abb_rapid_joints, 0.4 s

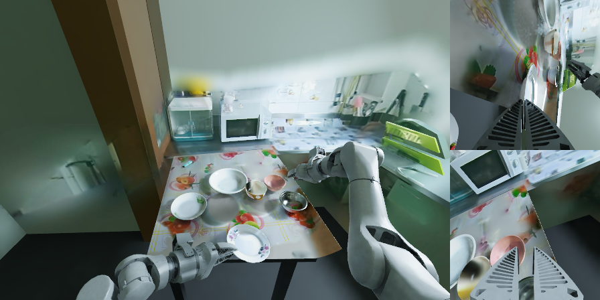R joints -18 -4 16 -84 8 -77 8, 744 -293 111, 67 15 -73, -12 -94 -31, 29. L joints 73 7 -6 -114 -102 57 33, 421 3 44, 50 -70 -50, 30 -41 86, 3. Base. Camera 47 25 674, 86 1 -51, 1 -100 -1
T_ROB_R: MoveAbsJ [-18.0,-4.3,16.0,-84.0,8.0,-77.3,7.7], vmax, fine, tool0;
T_ROB_R: g_MoveTo 29.2;
T_ROB_L: MoveAbsJ [72.8,7.1,-6.3,-113.5,-101.6,57.1,33.2], vmax, fine, tool0;
T_ROB_L: g_MoveTo 2.9;
Set_base [0.0,0.0,0.0];

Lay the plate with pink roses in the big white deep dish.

T_ROB_R: g_MoveTo 29.9;
T_ROB_L: MoveAbsJ [65.7,4.0,-6.1,-117.5,-111.2,51.1,50.4], vmax, fine, tool0;
T_ROB_L: g_MoveTo 0.0;
